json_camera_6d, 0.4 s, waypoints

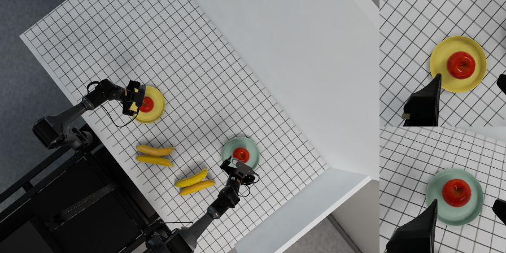R 223 168 1239, 30 -48 83, 85 52 -1, 98. L -233 -116 1243, 34 11 93, -21 98 -4, 99. Camera 1368, 0 -4 -100
{"right": {"position": [0.223, 0.168, 1.239], "rotation": [0.426, -0.708, -0.563, 0.853, 0.521, -0.009], "gripper": 0.098}, "left": {"position": [-0.233, -0.116, 1.243], "rotation": [0.918, 0.181, -0.353, -0.208, 0.977, -0.038], "gripper": 0.099}}

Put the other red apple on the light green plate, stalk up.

{"right": {"position": [0.220, 0.174, 1.229], "rotation": [0.426, -0.718, -0.551, 0.855, 0.519, -0.015], "gripper": 0.100}, "left": {"position": [-0.233, -0.116, 1.243], "rotation": [0.918, 0.181, -0.353, -0.208, 0.977, -0.038], "gripper": 0.100}}
